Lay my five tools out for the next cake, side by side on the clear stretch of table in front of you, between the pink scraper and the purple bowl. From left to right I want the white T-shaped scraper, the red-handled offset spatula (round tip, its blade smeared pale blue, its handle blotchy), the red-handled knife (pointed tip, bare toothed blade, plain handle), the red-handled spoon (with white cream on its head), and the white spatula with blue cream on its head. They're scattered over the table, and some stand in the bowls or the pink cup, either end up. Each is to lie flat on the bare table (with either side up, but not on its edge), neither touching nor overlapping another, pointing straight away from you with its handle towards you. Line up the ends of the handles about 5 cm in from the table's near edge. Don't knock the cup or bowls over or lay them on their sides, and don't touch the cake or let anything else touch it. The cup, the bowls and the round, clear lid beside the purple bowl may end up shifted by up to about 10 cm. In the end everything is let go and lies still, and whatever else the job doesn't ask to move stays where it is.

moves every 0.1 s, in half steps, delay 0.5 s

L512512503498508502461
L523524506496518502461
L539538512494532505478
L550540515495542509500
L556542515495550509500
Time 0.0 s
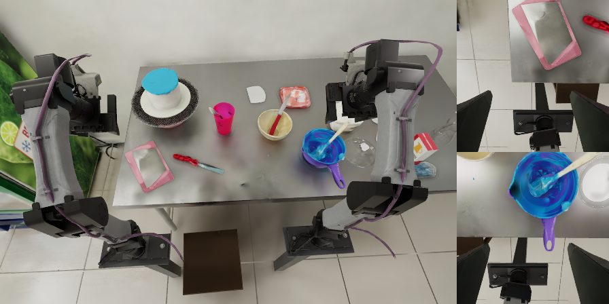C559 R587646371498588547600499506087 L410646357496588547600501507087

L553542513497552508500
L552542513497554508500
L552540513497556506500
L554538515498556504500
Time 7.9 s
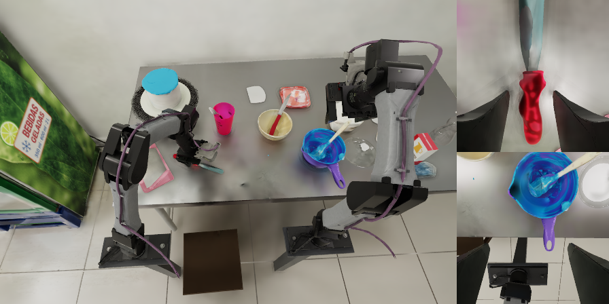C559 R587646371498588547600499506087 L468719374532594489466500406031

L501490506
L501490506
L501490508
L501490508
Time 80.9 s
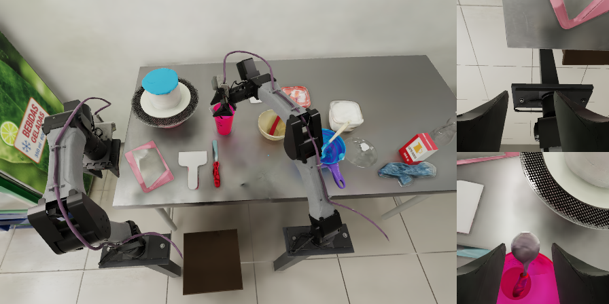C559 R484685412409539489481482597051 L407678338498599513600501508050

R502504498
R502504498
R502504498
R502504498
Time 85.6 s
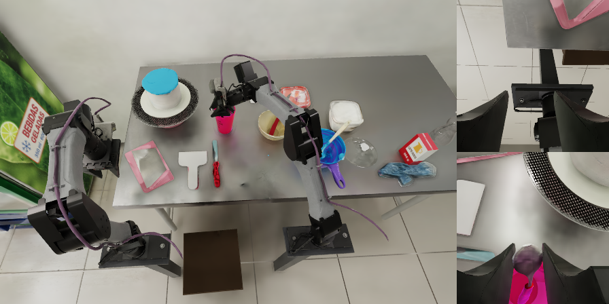C559 R483688411409540489481484597029 L407678338498599513600501508050

R498494504
hold
hold
hold
hold
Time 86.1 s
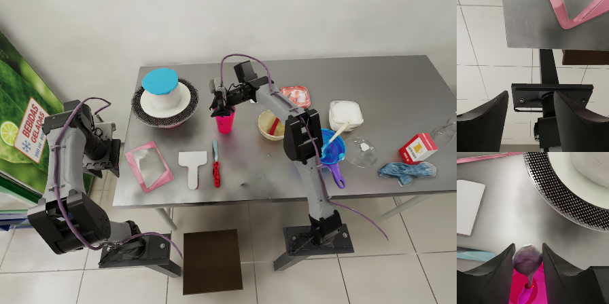C559 R483687411409540489481483597029 L407678338498599513600501508050

hold
R498490498502498502490
R498478496
R495462492506498503490
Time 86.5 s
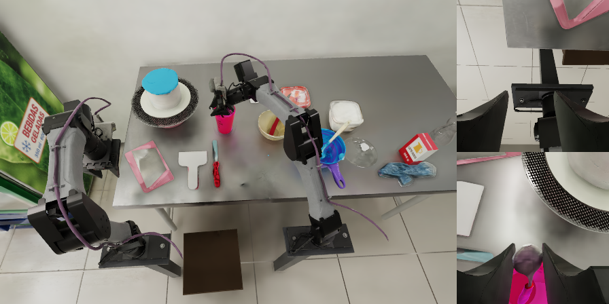C559 R483686411409540489481483597029 L407678338498599513600501508050

R495450486509498505490
R496434480511498507490
R495414474515496509490
R497406466515496509490
R496408460515494507490
R498408456515494507490
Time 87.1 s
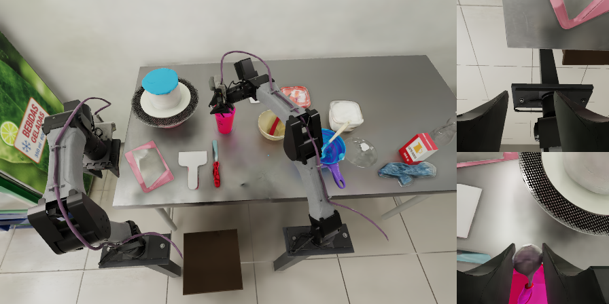C559 R483683412408539490481480596029 L407678338498599513600501508050

R497404452515494509490
R503392447519494510490
R506384441521494510490
R514404442513502505490
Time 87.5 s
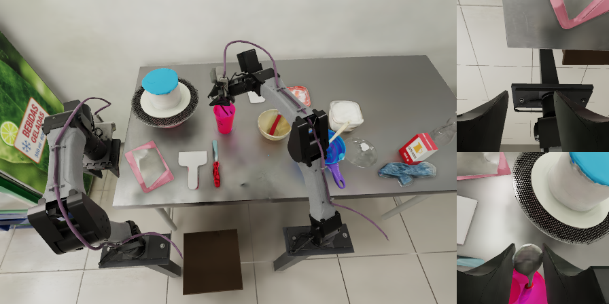C559 R483665410406534494482468593029 L407678338498599513600501508050

R519434448504510498490
R523496470487522487490
R525550493474532478490
R525594508461538472490
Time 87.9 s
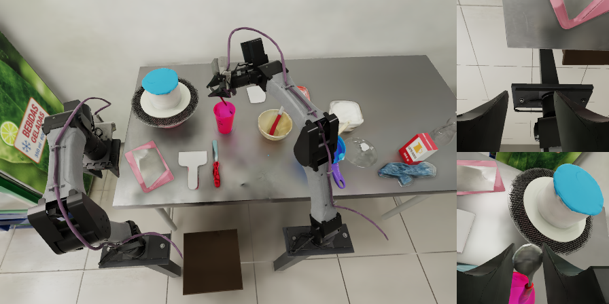C559 R484649405404529496483457589029 L407678338498599513600501508050

R525614512455540468490
R527614505455540468490
R528608499457538470490
R531604493457538472490
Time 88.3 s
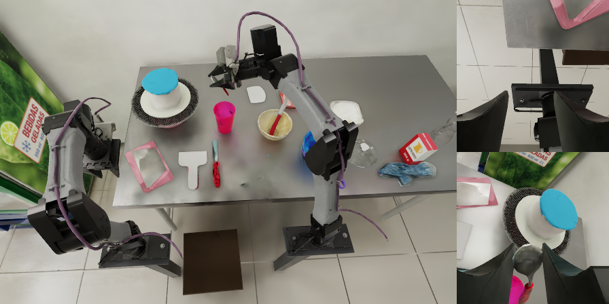C559 R487635398404527502489454588029 L407678338498599513600501508050

R535600489457538472490
R537600484459538472490
R538600482459540472490
R540600478459540472490
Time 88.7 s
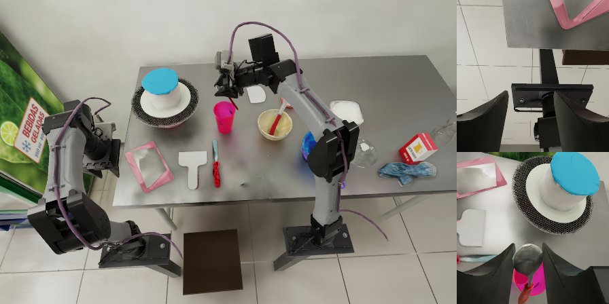C559 R491650400409541511500474597029 L407678338498599513600501508050

R544598474461540472490
R545596471461540472490
R547596469463540471490
R549592467463542471490
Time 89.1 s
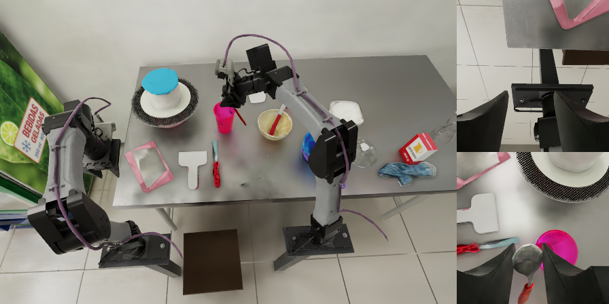C559 R496663399417553517515493599029 L407678338498599513600501508050

R551592463465542469490
R552588461465542469490
R554584461467544469490
R556580460469546469490
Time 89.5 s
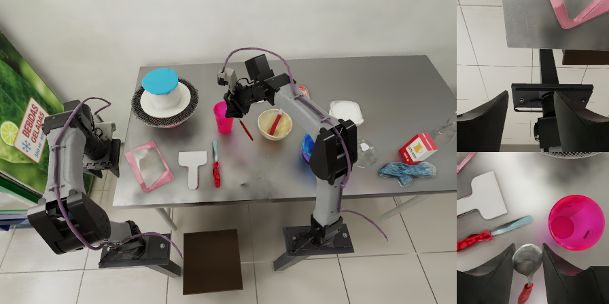C559 R502676397428566521536510593029 L407678338498599513600501508050

R558576460471546469490
R557568462475548470490
R555562465477548470490
R549558469479550472490
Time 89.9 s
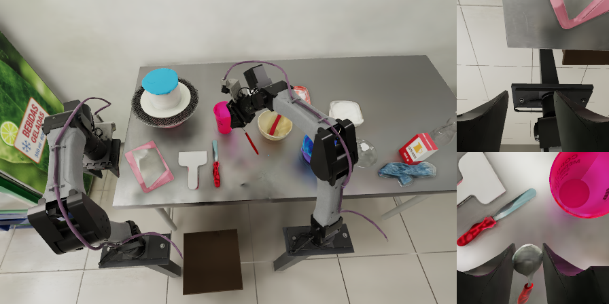C559 R508687393440577522555520581029 L407678338498599513600501508050

R548554475479552472490
R546560475479552472490
R544568478479552472490
R544586474477550468490
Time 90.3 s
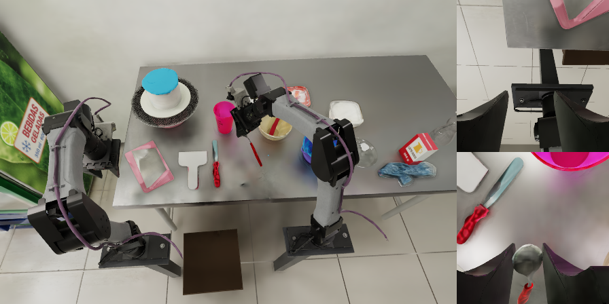C559 R514695390453585523571522566029 L407678338498599513600501508050

R543596470475548466490
R539596470477538468490
R539594468479530470490
R537584470481524472490
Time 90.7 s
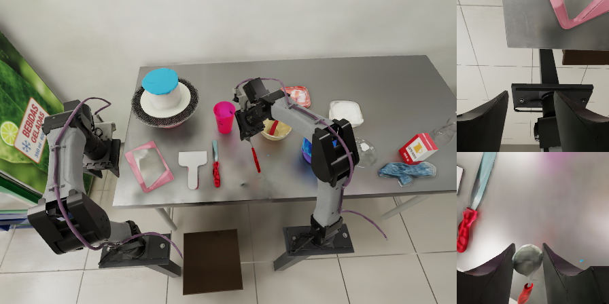C559 R518698389465590527587521546029 L407678338498599513600501508050

R537580470483520471490
R535576468483516471490
R533572469483512473490
R529568471485510473490
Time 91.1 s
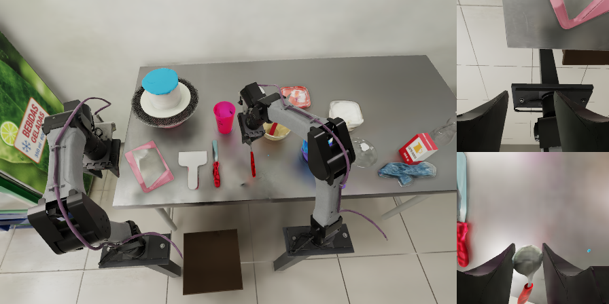C559 R520704388476594526595517526029 L407678338498599513600501508050

R526566473489508473490
R524566476491506471490
R522560478491506473490
R524554480492504475490
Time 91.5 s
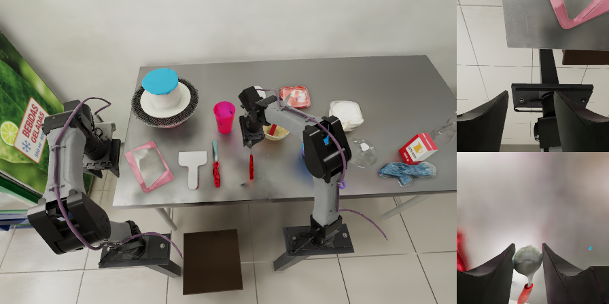C559 R522709388483595524598513517029 L407678338498599513600501508050

R524544482492502479490
R523536486494500480490
R521534484494500482490
R521534486494500482490
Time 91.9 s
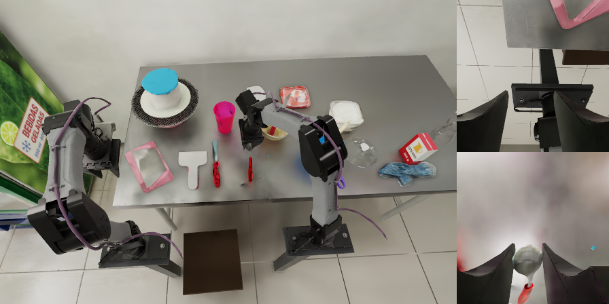C559 R522713387489597523599508514029 L407678338498599513600501508050

R517530486495500486490
R513522491497500490490
R509512493
R507508491
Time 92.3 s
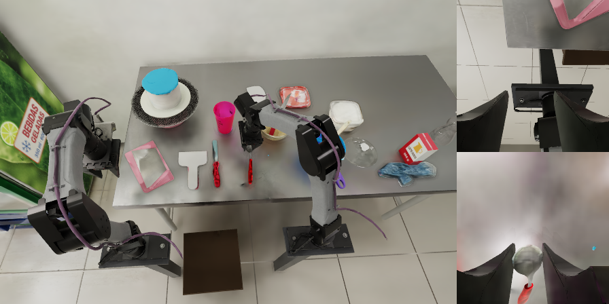C559 R523715386493597522599504512029 L407678338498599513600501508050

R505508491
R503506494
R502502496
hold
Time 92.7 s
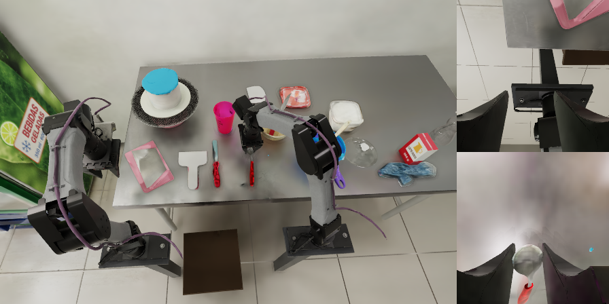C559 R524717385497598522599500512029 L407678338498599513600501508050

hold
hold
hold
R498500500498500502519
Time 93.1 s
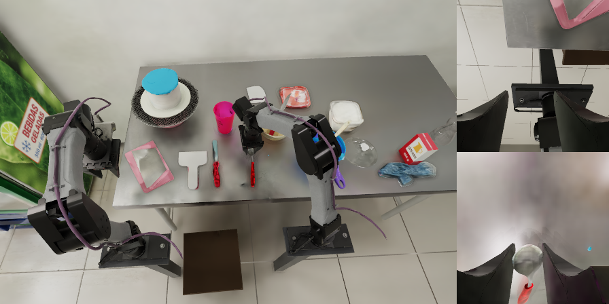C559 R525718385498598521599499512029 L407678338498599513600501508050

R498500500498500502519
R498500500500500502516
hold
hold
hold
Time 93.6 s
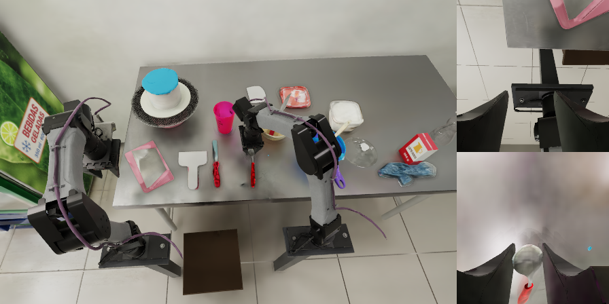C559 R525718384499598521599499512030 L407678338498599513600501508050

hold
R494478505502500504500
R493456507507500505500
R493426513515504507500
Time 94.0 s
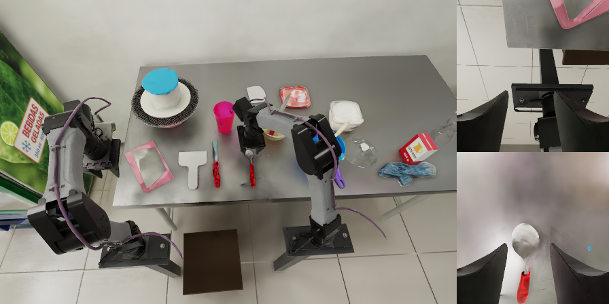C559 R525718384499598520599499512047 L407678338498599513600501508050

R490394523523508510500
R494364537533518511500
R499346550543528508500
R512358563549536505500
R525376566548542501500
R543398566546546498500
R555406569544548496500
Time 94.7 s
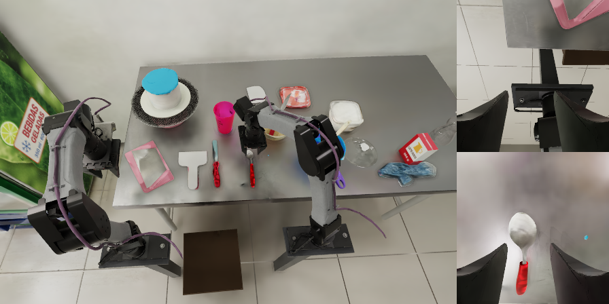C559 R526712383499598521600499510047 L407678338498599513600501508050

R567420572545548492500
R578430581547550489500
R583450584547550489500
R584470576545546488500
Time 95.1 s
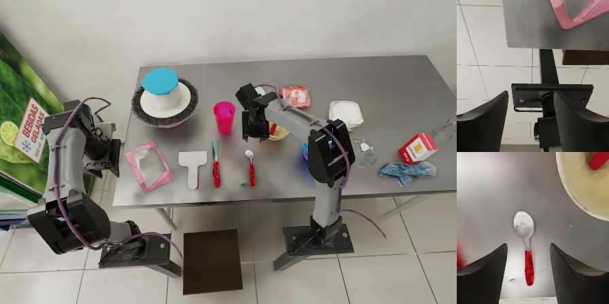C559 R528699389503593538600499493047 L407678338498599513600501508050

R574480555535536487500
R568492540527530487500
R556494539525526490500
R554498535521524490500
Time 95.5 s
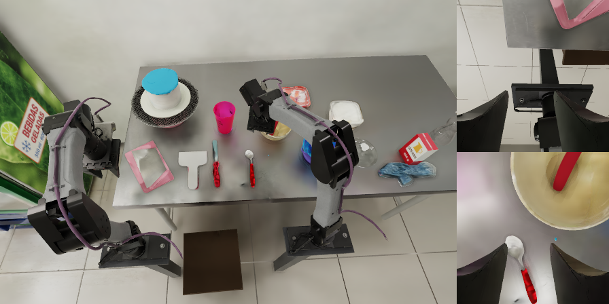C559 R536694399517585550596497472047 L407678338498599513600501508050

R547498530519522490500
R541502524515518490500
R534508519511516491500
R532512517507514491500
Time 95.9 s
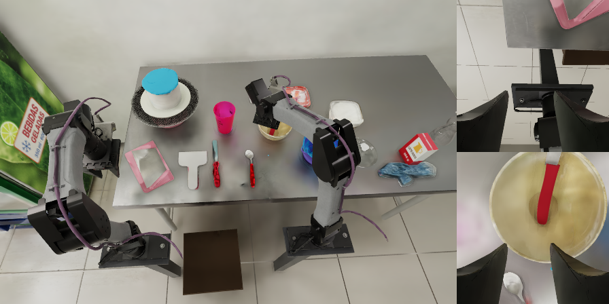C559 R543696407527576559591499459047 L407678338498599513600501508050

R530514517507512493500
R530514517505512493500
R530514517505512493500
R528510515505512493500
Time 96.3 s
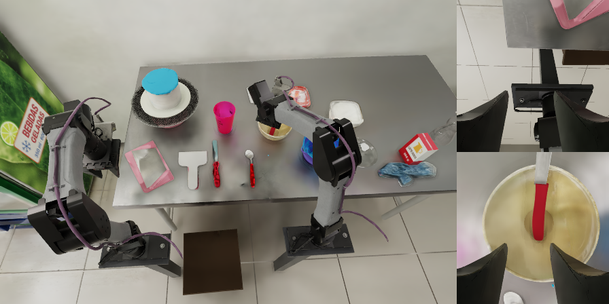C559 R546697410532572562589500454047 L407678338498599513600501508050

R525504514505510493500
R523500510505508493500
R523498510505508493500
R523498508503508494500
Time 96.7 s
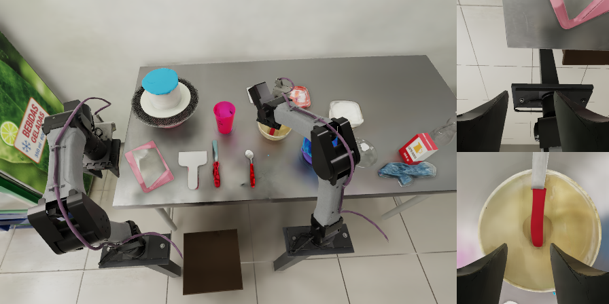C559 R548700411534571562588500452047 L407678338498599513600501508050

R523498508503508494500
R519498508504506496500
R511498505504504498500
R504498504
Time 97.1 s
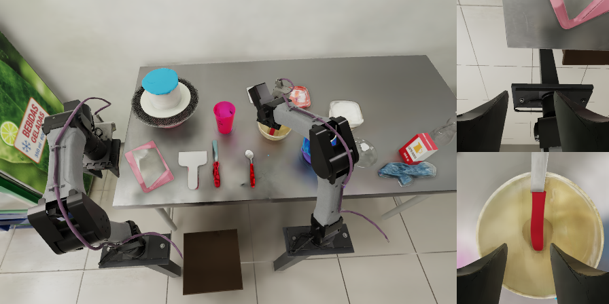C559 R548700412535570562587500451047 L407678338498599513600501508050

hold
hold
hold
hold
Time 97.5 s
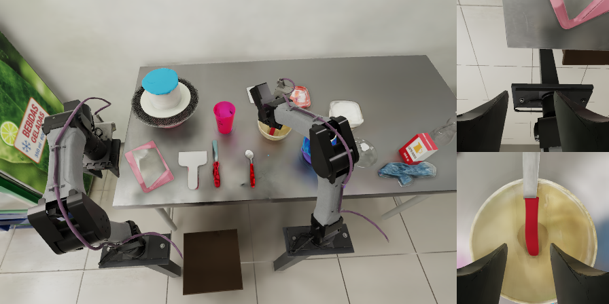C559 R551700413538568562586499448047 L407678338498599513600501508050

R503512508498500500493
R510522515498500500493
R512532519
R512532519496500500500
R507526511
R503522510
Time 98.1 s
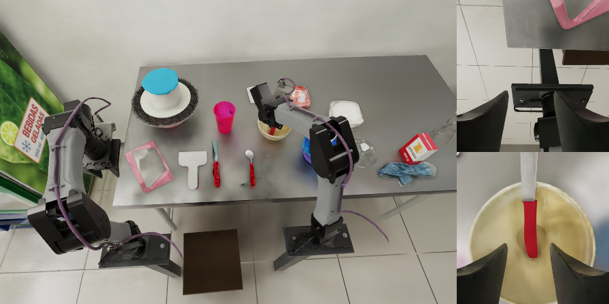C559 R551700413539568563585499448045 L407678338498599513600501508050

R501514512498496502500
R501514512496494502500
R499512508496494502500
R499512508494494503500
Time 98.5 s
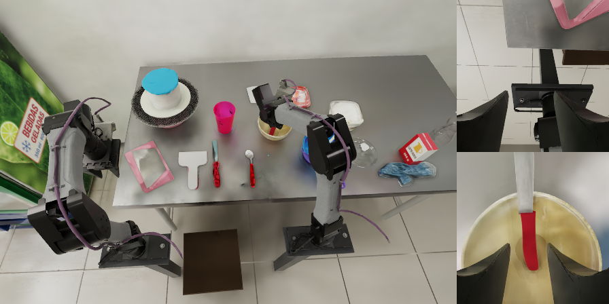C559 R554705416541568561584499445041 L407678338498599513600501508050

R497510510496494502500
R495508511496492502500
R495504513498492502500
R493500513498492502500
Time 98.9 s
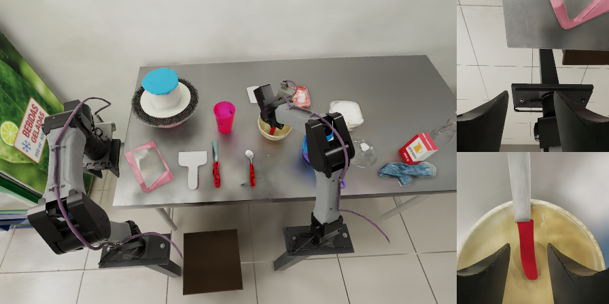C559 R555707418541568561583499444041 L407678338498599513600501508050

R493500509498494502500
R491500507498494502500
R489498507498494502500
R489496509498494502500
